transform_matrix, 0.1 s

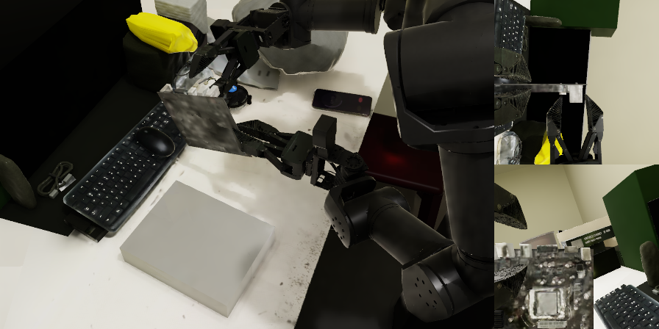R 424 -60 293, 38 91 -13, -35 1 -94, 49. L 322 -16 235, 97 -23 0, -23 -97 8, 9. Camera 104 664 971, 18 -62 -76, -96 -28 0
right matrix: 0.856 -0.347 0.383 0.424 -0.405 0.010 0.914 -0.060 -0.321 -0.938 -0.132 0.293; gripper: 0.049
left matrix: 0.022 -0.233 0.972 0.322 0.080 -0.969 -0.234 -0.016 0.997 0.083 -0.002 0.235; gripper: 0.009

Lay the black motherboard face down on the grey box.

right matrix: 0.854 -0.351 0.384 0.420 -0.408 0.005 0.913 -0.069 -0.323 -0.936 -0.139 0.291
left matrix: 0.000 -0.242 0.970 0.320 0.043 -0.969 -0.242 -0.014 0.999 0.042 0.010 0.236; gripper: 0.000
